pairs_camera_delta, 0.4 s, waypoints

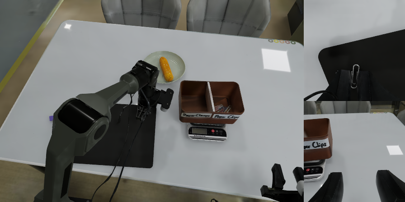R 352 184 540, 16 -63 76, 99 12 -11, 36. L -20 35 799, -2 55 84, -36 78 -52, 6. Camera 733, 0 -53 -85

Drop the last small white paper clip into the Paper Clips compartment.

R: position x=+0 y=+0 z=+0 grip=-1 | L: position x=+0 y=-10 z=-16 rotation rx=+0.8 ry=+0.3 rz=-0.3 grip=-3
